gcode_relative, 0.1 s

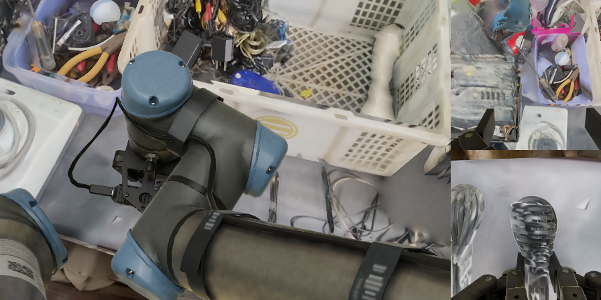R 280 81 45, 0 -1 -100, -8 100 -1, 25. L 376 395 435, 49 0 -87, 1 -100 1, 88. Camera -1 1 797, 44 -1 -90, 21 -97 12

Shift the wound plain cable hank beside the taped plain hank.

T1 G91 G1 X-0.2 Y2.5 Z-3.1 A0.0 B0.0 C-1.6 S0.2
